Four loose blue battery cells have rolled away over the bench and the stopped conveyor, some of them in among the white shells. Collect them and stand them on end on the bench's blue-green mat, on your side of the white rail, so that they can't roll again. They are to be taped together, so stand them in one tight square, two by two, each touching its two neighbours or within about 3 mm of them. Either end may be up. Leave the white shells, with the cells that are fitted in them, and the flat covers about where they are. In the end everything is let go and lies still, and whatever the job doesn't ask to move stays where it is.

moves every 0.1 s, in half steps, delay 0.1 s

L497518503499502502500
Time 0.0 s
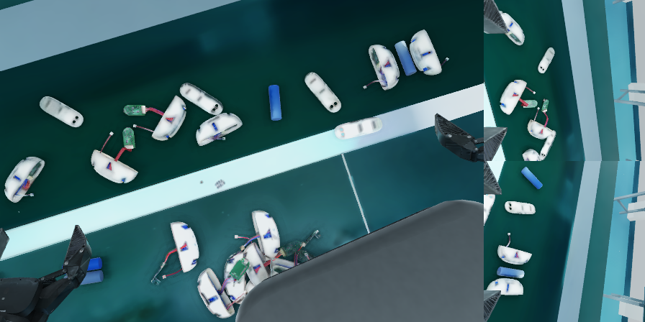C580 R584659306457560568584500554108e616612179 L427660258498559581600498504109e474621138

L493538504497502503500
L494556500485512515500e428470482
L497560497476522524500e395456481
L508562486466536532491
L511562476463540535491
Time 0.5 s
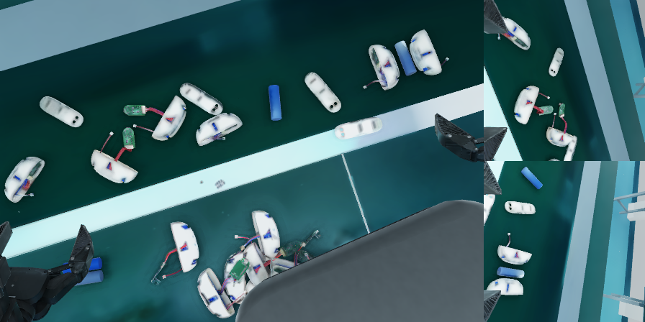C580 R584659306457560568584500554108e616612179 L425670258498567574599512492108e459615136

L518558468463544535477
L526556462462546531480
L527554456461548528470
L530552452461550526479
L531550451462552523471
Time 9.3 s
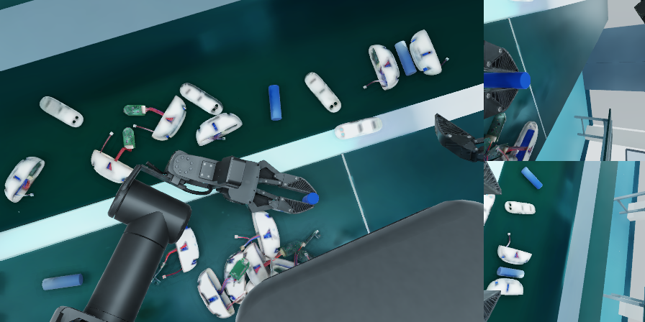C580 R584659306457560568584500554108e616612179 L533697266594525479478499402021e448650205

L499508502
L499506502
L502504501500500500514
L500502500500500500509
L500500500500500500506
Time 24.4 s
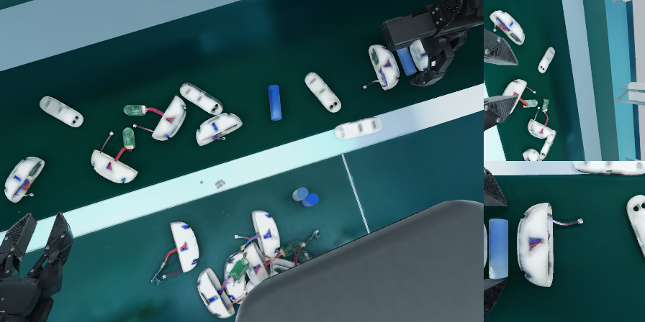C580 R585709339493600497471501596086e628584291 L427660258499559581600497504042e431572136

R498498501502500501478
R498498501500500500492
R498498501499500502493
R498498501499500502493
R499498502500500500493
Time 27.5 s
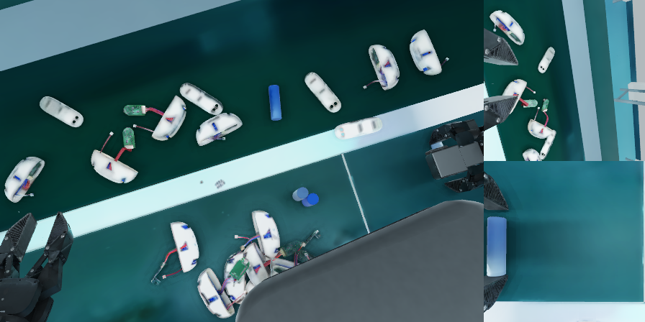C580 R599710286493600498471500596081e652587246 L427660258499558581600497504042e431572136

hold
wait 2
R501486498502496501500
R501472498502492501500
R500464500508476500500
R499464502516462502500
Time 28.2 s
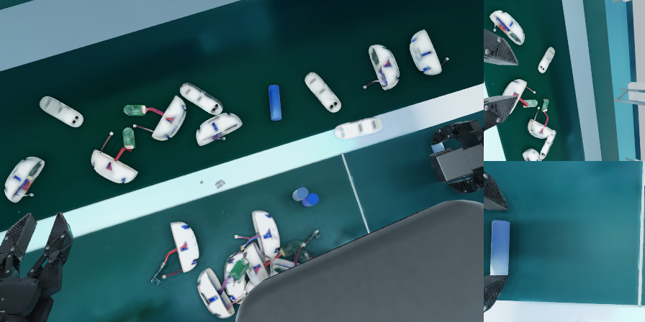C580 R599706286493600499465498594082e653586241 L427660258499558581600497504042e431572136

R504470493516452501495
R509472492520446497495
R509476492520444495486
R509482490520444495488
R509490492521444493482
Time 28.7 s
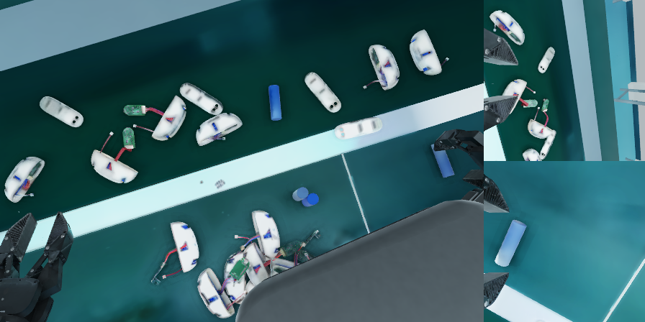C580 R599699285490599513426484566073e654579231 L427660258499558581600497504042e431572136

R509494490522444490488
R507498490520444487483
R503500488520446489488
R504504493520446487487
R505508491521448485492
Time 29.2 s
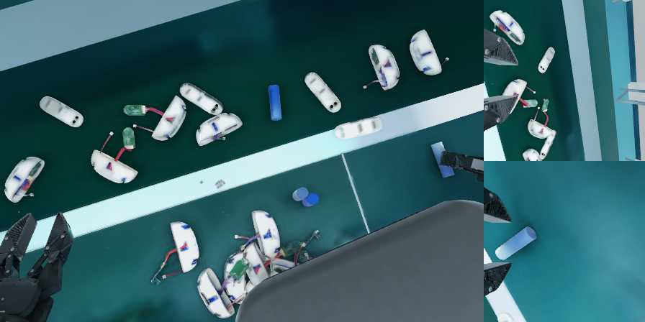C580 R600698284489595528403484516051e653573228 L427660258499558581600497504042e431572136

R500510492518454487500
R499512489515460485500
R497510495512466489500
R497508495509472490500
R499508496506484493500
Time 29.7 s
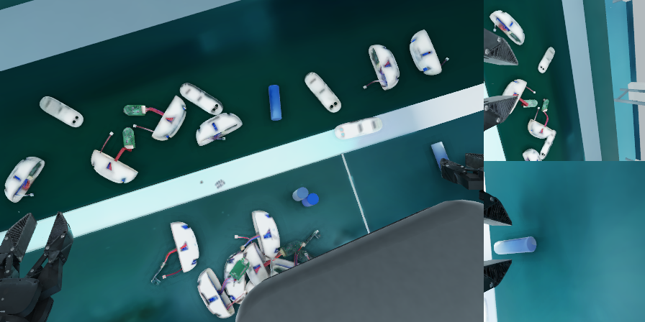C580 R601700284488591539403497477045e653572230 L427660258499558581600497504042e431572136

R499508496503492497500
R501506498
R502502501
hold
hold
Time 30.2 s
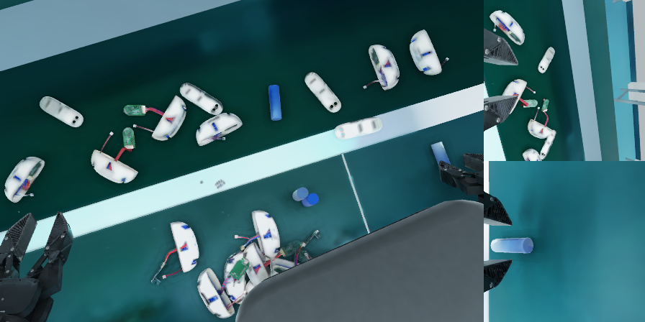C580 R601701283488591540404500472045e653573232 L427660258499558581600497504042e431572136

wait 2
R499506502500500500493
R499514504500500500493
R499520504500500500495
R498524506
R498522506
R498520506
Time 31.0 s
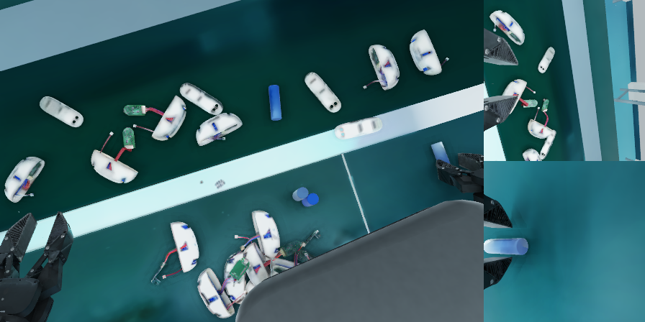C580 R600705284488591540404500472039e654575235 L427660258499558581600497504042e431572136

R499514504
R499510502
R500504500500500500475
R500502500500500500475
R499500502500500500481
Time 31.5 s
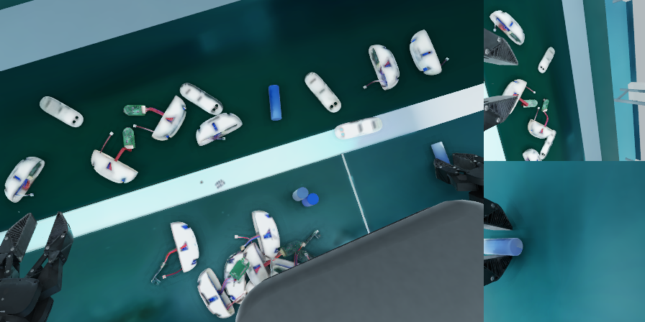C580 R600707285488591540404500471027e654577238 L427660258499558581600497504042e431572136

R499500502500500500493
R500500500500500500493
R500500500500500500493
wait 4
R498482501
R496466501498502501490
R485454502485506508490
R479452502475510516504
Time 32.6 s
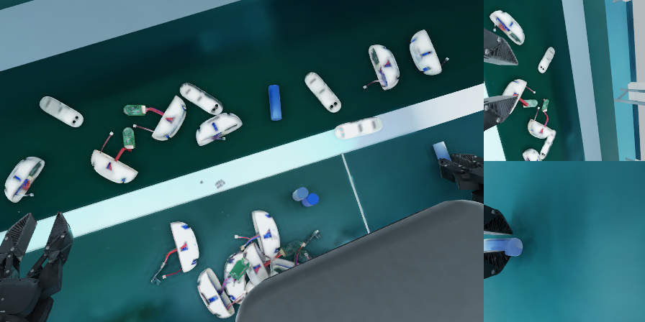C580 R600704283487592536404497473021e654575236 L427660258499558581600497504042e431572136

R466452515470512518500
R461458514465514519490
R444464521464514517490
R437470517463514514504
R422476517461512514500
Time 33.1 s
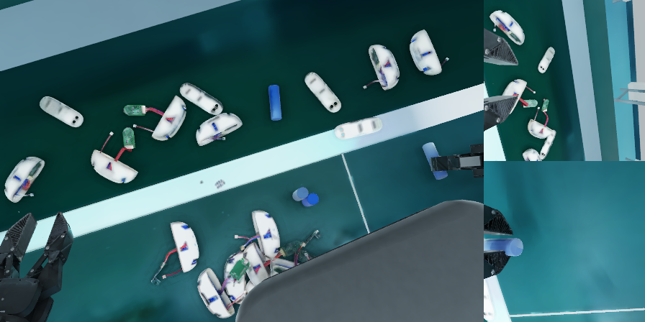C580 R591695282476597509403477489021e653574239 L427660258499558581600497504042e431572136

R419482514459512513490
R407488513457512511490
R404492510454514508504
R396496506450514507500
R397502504451512505490
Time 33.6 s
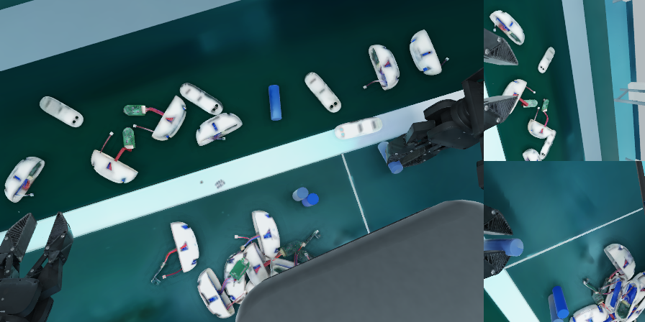C580 R565690284463588471407466517021e645585267 L427660258499558581600497504042e431572136

R404508495448510502490
R409512491444510499504
R422518488445508495500
R430522484445506495490
R450526479450504494490
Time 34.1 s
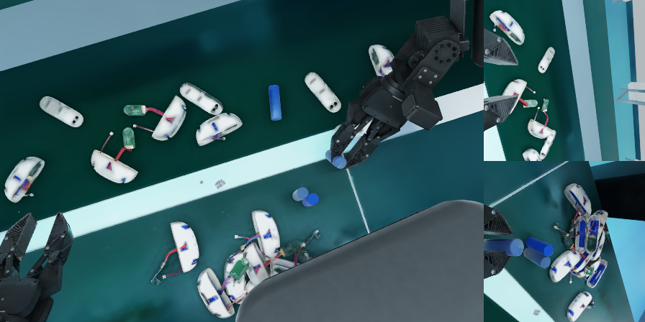C580 R541689283457564437411480541021e624598290 L427660258499558581600497504042e431572136

R465528478457502492504
R480530476465502492500
R484526475471500494490
R492524477483500495490
R493520481492500498504
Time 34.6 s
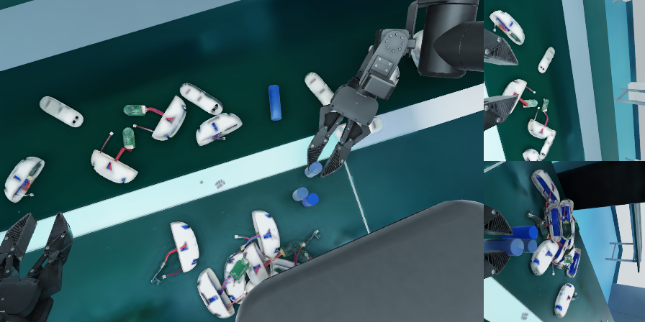C580 R533694278457543420411498546021e606613295 L427660258499558581600497504042e431572136

R499510489
R500504494498500499490
R501502496
R501502496501498498504
hold
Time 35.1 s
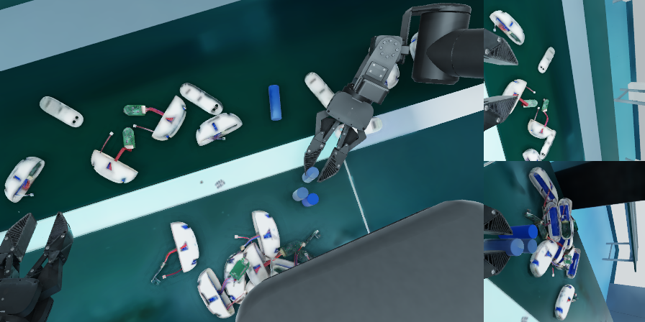C580 R532696277458541419412500547021e604615294 L427660258499558581600497504042e431572136

R501500498500500500490
hold
R502500499500500500504
hold
R502500501500500500490
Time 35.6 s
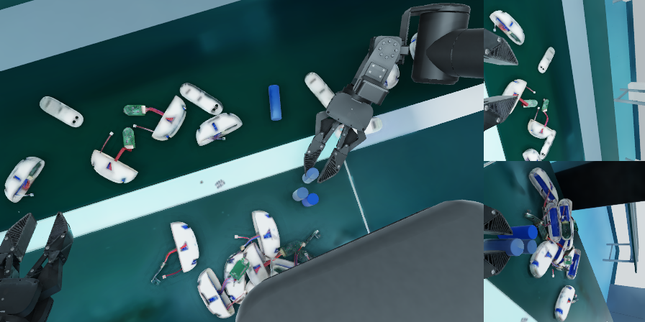C580 R532696277458542419411500546021e604615294 L427660258499558581600497504042e431572136

hold
R500500500500500500504
R497504495
R494508490502500499490
R492510485
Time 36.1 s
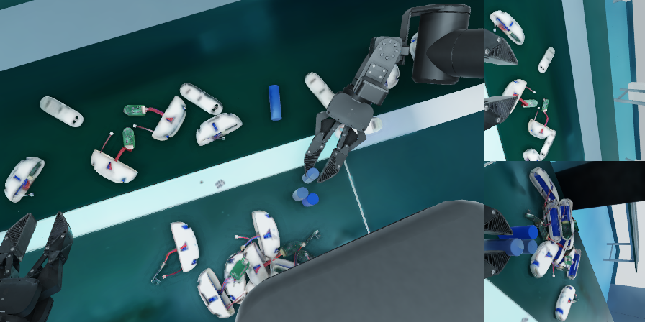C580 R532697276458542420412500547021e605615294 L427660258499558581600497504042e431572136

R492506485500500500504
R493506488
R494506486500498500490
R494504490
R495504495498500499504
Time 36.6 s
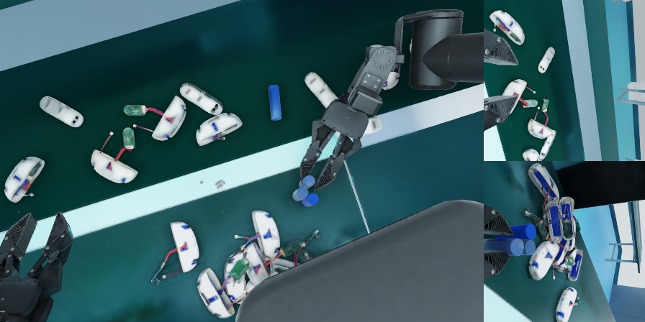C580 R530698273458543420411500546021e604615294 L427660258499558581600497504042e431572136

R499504496
R501504496500500500490
R501502498500500500514
R498502499500500500510
R498502499500500500507
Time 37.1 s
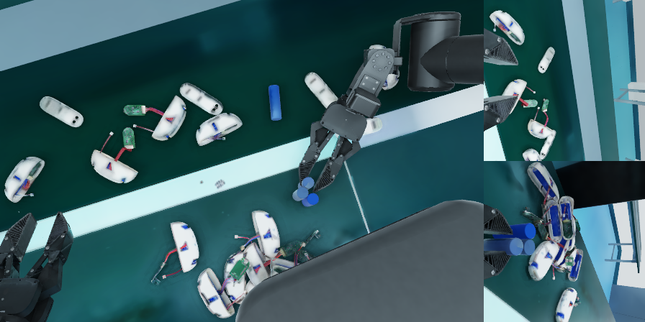C580 R530699273458543420411500547025e604616294 L427660258499558581600497504042e431572136

hold
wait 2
R508496517
R517492534
R520490554518500501500
R518490561533500501500
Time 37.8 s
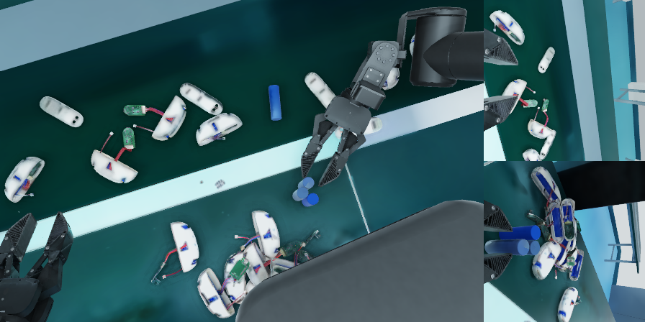C580 R532699276459544420411499546029e605614294 L427660258499558581600497504042e431572136

R509482571546498501500
R499480568554496499500
R484474564558494500505
R475474559559492498505
R466474553557490496507
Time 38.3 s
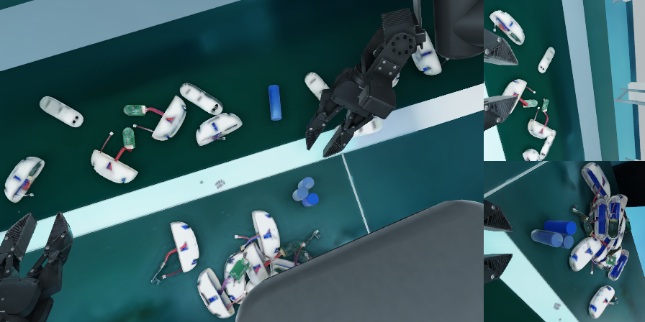C580 R534698292463575446409483538031e615599297 L427660258499558581600497504042e431572136

R460474547555490495505
R457478542554488493507
R456480539553486490505
R457486534551484488506
R459492528552484486505
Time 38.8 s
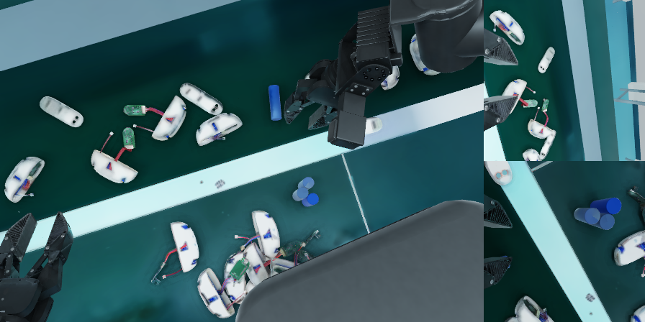C580 R525694305474596487404477518039e616590298 L427660258499558581600497504042e431572136

R465500519551484481500
R468504516550484479500
R477512508541486480500
R486518504537488481500
R495524503530490482500
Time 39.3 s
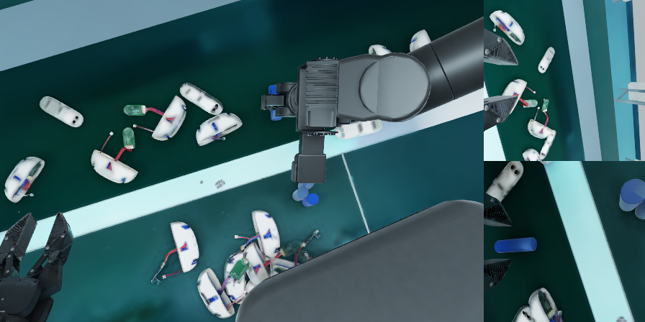C580 R518695312490595528401490498043e601592305 L427660258499558581600497504042e431572136

R497528497523492484500
R499526502513496489500
R502522499504498495500
R503510503
R502504501
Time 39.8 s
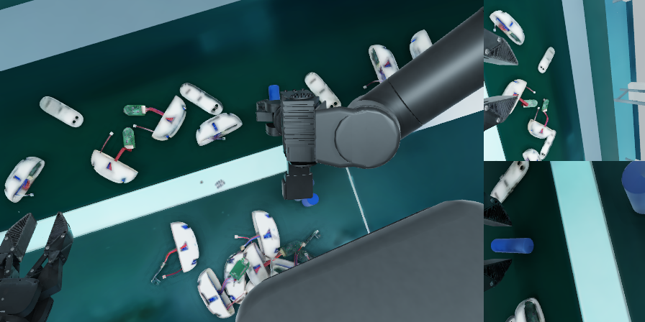C580 R517700313497591541400500493043e589596307 L427660258499558581600497504042e431572136

hold
hold
R499506502500500500494
R499512502500500500494
R501518502
R503520503
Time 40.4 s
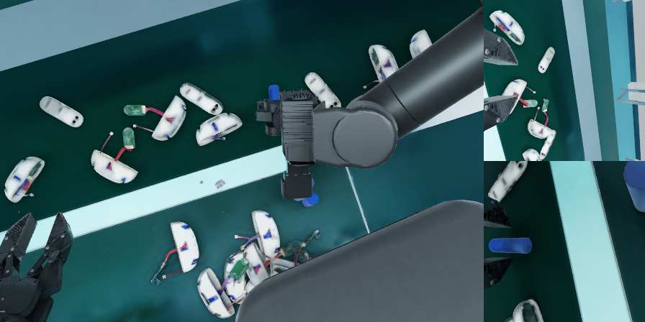C580 R517701313497591542400500493039e589597306 L427660258499558581600497504042e431572136

R503520505
R501518502
R502512501
R502508501
R500504500500500500475
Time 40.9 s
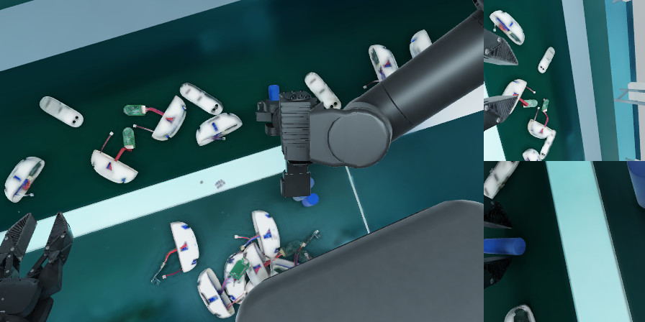C580 R517705314497591542400500493038e588598306 L427660258499558581600497504042e431572136

R501504498500500500475
R501502498500500500482
R500500500500500500493
R500500500500500500493
R500500500500500500493
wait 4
R502482499499502502490
R503464497499504504490
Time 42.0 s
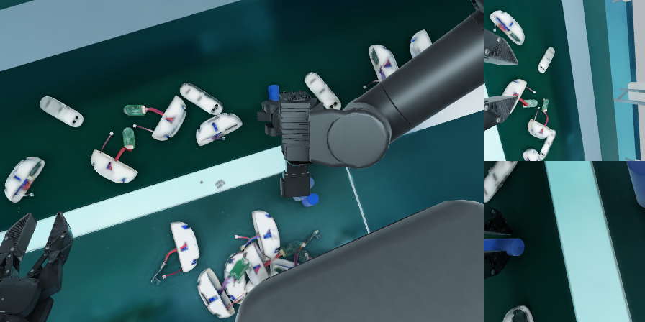C580 R517705314497591541400499493021e589598306 L427660258499558581600497504042e431572136

R508454494493514519504
R509450492488522536500
R522456481481530545490
R530464467476532547490
R541472458470534546504
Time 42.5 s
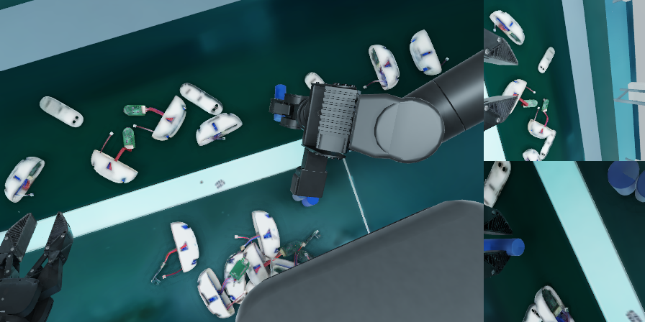C580 R519695310478592533404473510021e607596300 L427660258499558581600497504042e431572136

R547476453467534545500
R550480448465532542490
R555486445466532540490
R558492444462530539490
R560496442459528536490
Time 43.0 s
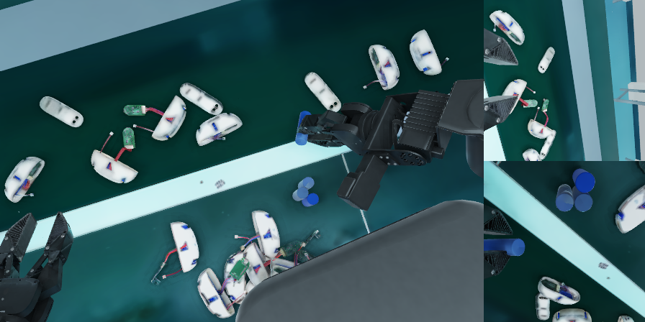C580 R530690296449585515429448547021e636592280 L427660258499558581600497504042e431572136

R559500452458528532490
R555504451456526529490
R549510452455524527490
R543514452451522526490
R529518456449518525504
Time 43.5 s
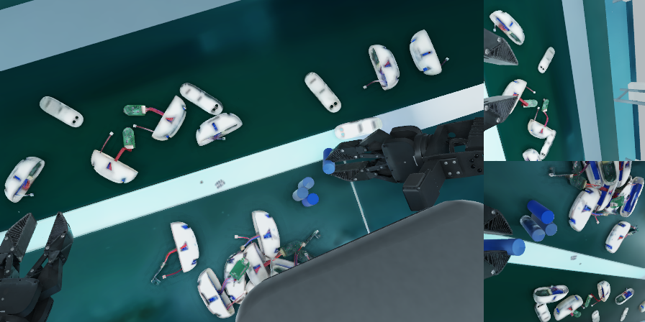C580 R540689281427568497458457580021e646587265 L427660258499558581600497504042e431572136

R520522460448516523500
R505522466451512519490
R498524472454508516490
R488524478463504512504
R483526481473502509500
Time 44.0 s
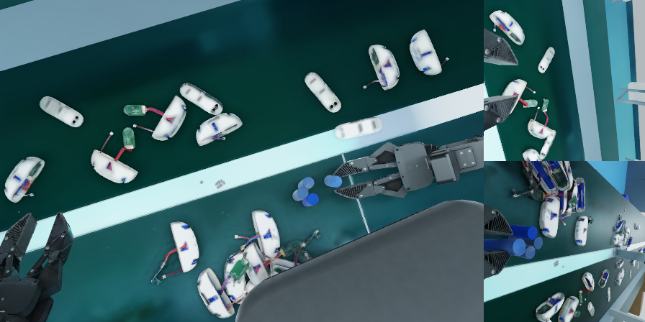C580 R542693274414547482474490596021e641594272 L427660258499558581600497504042e431572136

R482520482484500506490
R487516488491500502490
R493506494496500501504
hold
R501500498500500500490
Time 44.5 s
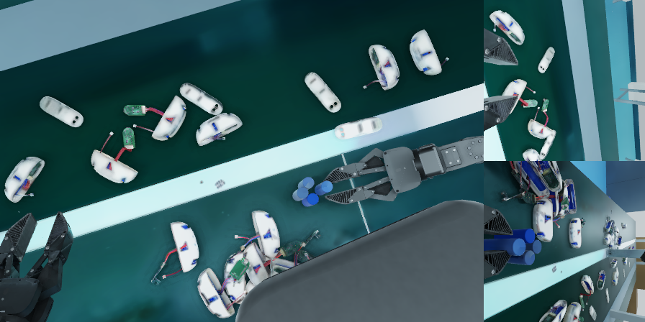C580 R539697271412542478475500597021e636601277 L427660258499558581600497504042e431572136

hold
R496502499500500500504
R492506498
R486508498499500502490
R486508498
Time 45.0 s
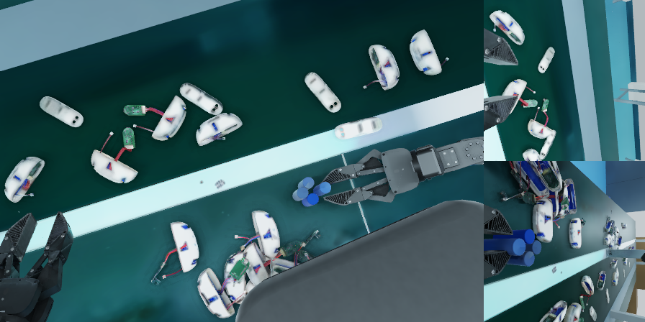C580 R538697271412542478475500597021e636601277 L427660258499558581600497504042e431572136

R488506499
R489504501
R493504502
R495502503
R497502503
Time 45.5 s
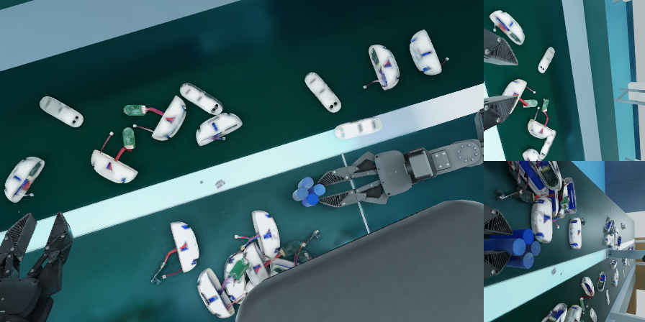C580 R535699270412541477475500597021e634603278 L427660258499558581600497504042e431572136

R497502503
R499502504500500500514
R499500504500500500510
R499500504502500501507
hold
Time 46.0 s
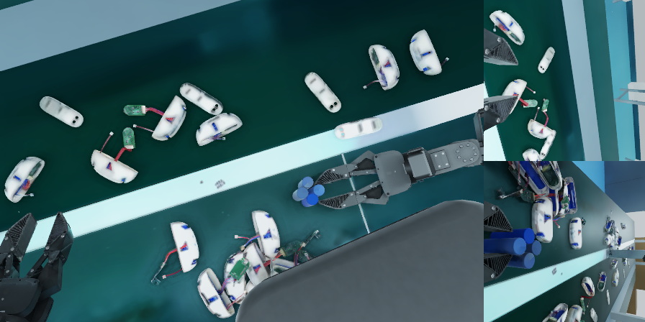C580 R535699270412541477475500597029e633604278 L427660258499558581600497504042e431572136

hold
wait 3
R498500499
R496500499
R498500499500500500484
R499500498500500500484
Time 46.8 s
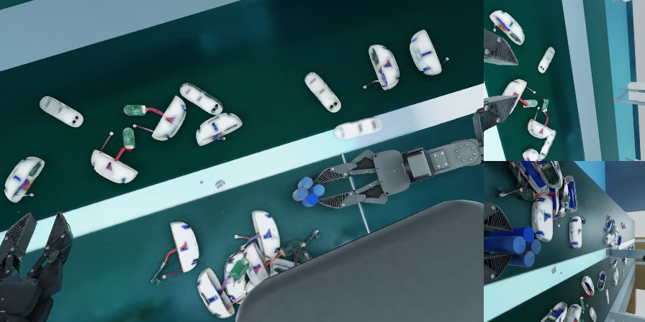C580 R535699271412541478475499597027e633604279 L427660258499558581600497504042e431572136

R499500498500500500488
R501500498498500499492
R500500500498500499492
R500500500500500500493
hold
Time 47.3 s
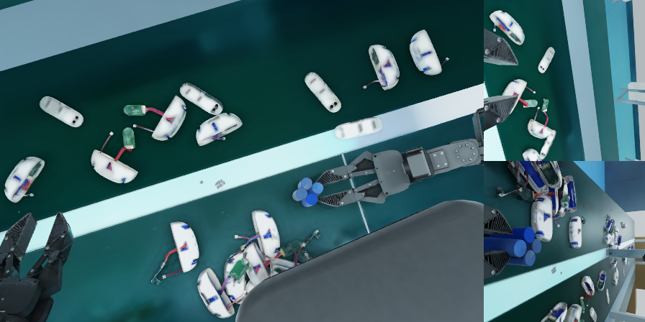C580 R535699271412541478476500597022e633604278 L427660258499558581600497504042e431572136

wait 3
R501498498
R502496499
R502496501
R502496501
hold
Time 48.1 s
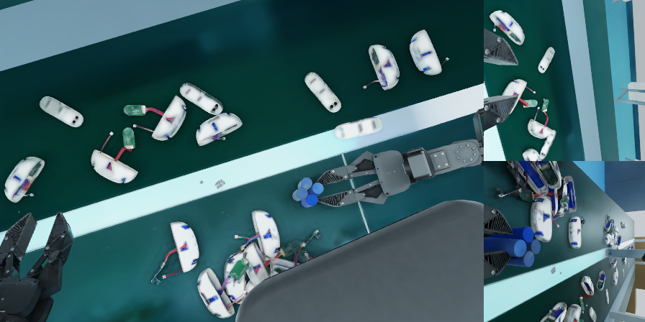C580 R535699270412541478476500597022e634604278 L427660258499558581600497504042e431572136

hold
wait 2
R502500501504498501490
R500500500508498502490
R499502502510500503490
R500502500510500503490
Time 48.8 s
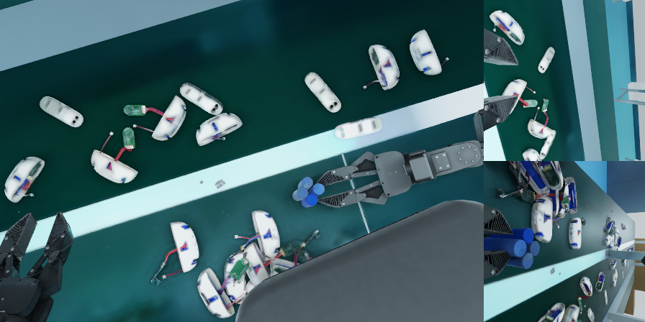C580 R535699270411541479475496597021e634603278 L427660258499558581600497504042e431572136

hold
R498502501
hold
R498502501
R498502499499500502514
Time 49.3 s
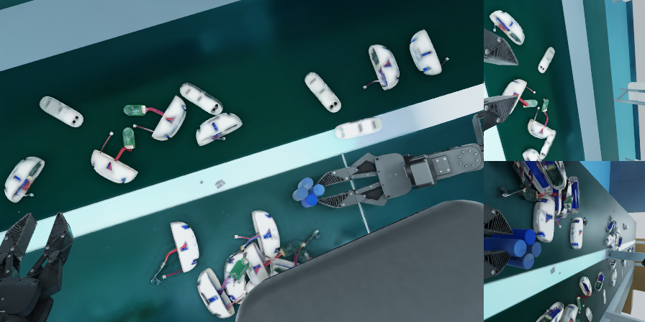C580 R535699270411541480475493597021e634604278 L427660258499558581600497504042e431572136

R498500499500500500509
R499500502500500500506
hold
hold
hold
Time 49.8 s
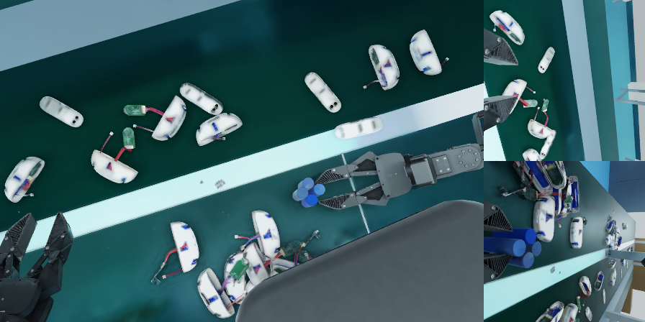C580 R535699270411541480475493597029e634604278 L427660258499558581600497504042e431572136

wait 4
R502500499496504499500
R502500499492506498500
R505500497491506495500
R505502497491506495500
R504500501494504498484
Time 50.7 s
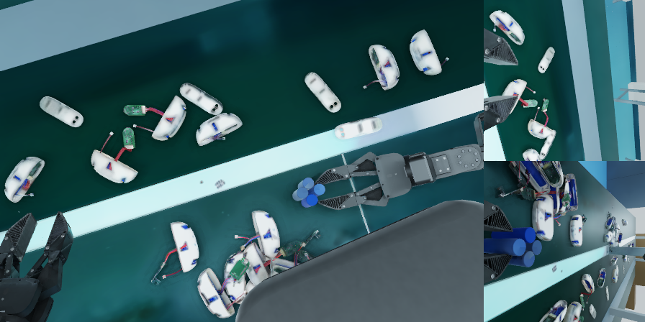C580 R535699270411542481478498598029e634604278 L427660258499558581600497504042e431572136

R502500501498502499484
R502500501500500500488
R502500501500500500493
R502502501500500500493
R502500501500500500493
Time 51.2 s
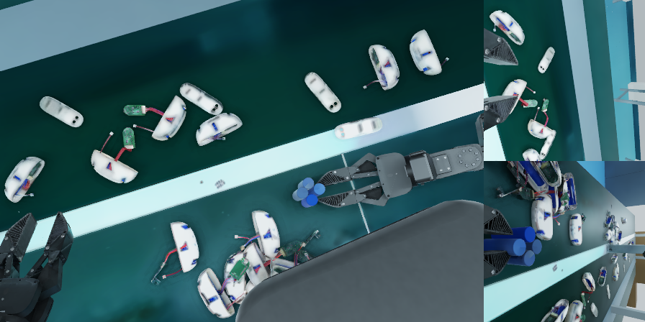C580 R536699270411541481479500598021e634604277 L427660258499558581600497504042e431572136

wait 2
R500500500
R498498499
R496498499
R494498498
R496498499
